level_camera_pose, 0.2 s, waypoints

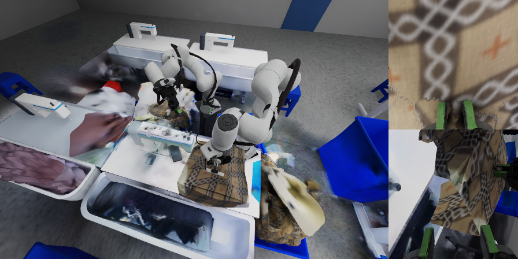R -94 647 607, 54 53 -65, 32 -85 -42, 50. L 114 713 307, 0 100 -1, -96 0 27, 20. Camera 1078, 0 80 60, 100 0 0
R476662402554553435532415458050 L528678327500600499404500527020

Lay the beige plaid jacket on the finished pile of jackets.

R476662402553554434533416458050 L527678323500600500400500503001
